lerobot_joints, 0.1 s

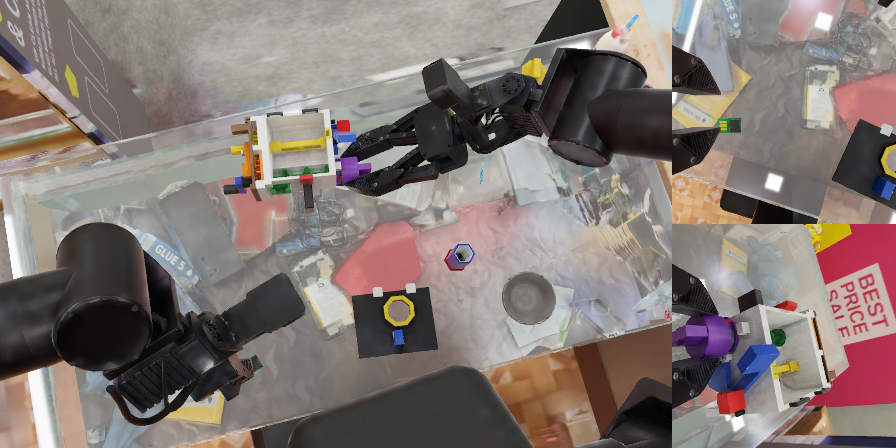R joints 74 -132 -35 -98 -84 -16 37, 416 -63 50, -1 88 -48, 96 -12 -24, 39. L joints -111 55 -104 -142 140 72 44, 207 148 91, 1 -9 -100, -96 -29 2, 30. Camera 167 23 961, 20 -5 -98, -24 -97 0
{"right_j1.pos": 74.2, "right_j2.pos": -131.5, "right_j3.pos": -35.4, "right_j4.pos": -98.4, "right_j5.pos": -83.7, "right_j6.pos": -16.4, "right_j7.pos": 37.4, "right_grip.pos": 37, "left_j1.pos": -111.0, "left_j2.pos": 54.7, "left_j3.pos": -103.9, "left_j4.pos": -141.8, "left_j5.pos": 139.7, "left_j6.pos": 71.7, "left_j7.pos": 44.1, "left_grip.pos": 29}

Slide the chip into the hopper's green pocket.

{"right_j1.pos": 74.2, "right_j2.pos": -131.5, "right_j3.pos": -35.4, "right_j4.pos": -98.4, "right_j5.pos": -83.7, "right_j6.pos": -16.4, "right_j7.pos": 37.4, "right_grip.pos": 0, "left_j1.pos": -110.8, "left_j2.pos": 52.1, "left_j3.pos": -108.0, "left_j4.pos": -142.4, "left_j5.pos": 141.2, "left_j6.pos": 68.4, "left_j7.pos": 48.6, "left_grip.pos": 30}
